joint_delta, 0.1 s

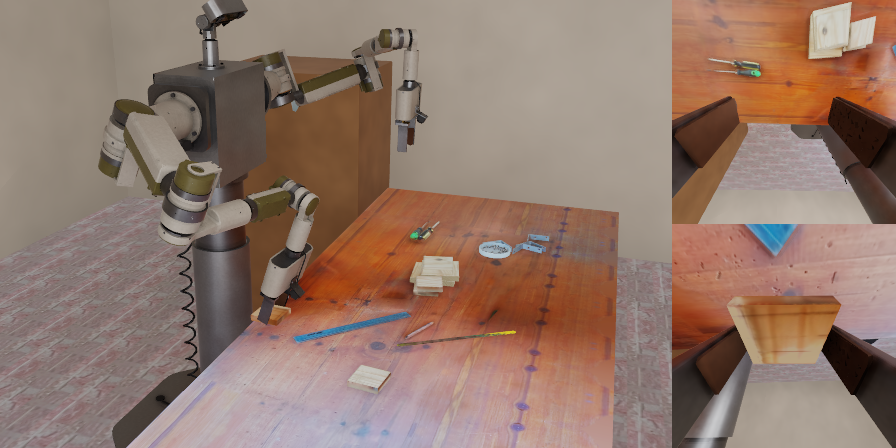R joints -23 51 -116 -92 -87 -99, 256 -229 65, -34 3 -94, -8 -100 0, 69. L joints -21 34 -110 -108 103 -58, 408 385 341, -3 1 -100, 3 -100 -1, 84. Camera 948 -1675 867, -32 88 -34, 94 34 0

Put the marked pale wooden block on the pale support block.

R503503521505500486459
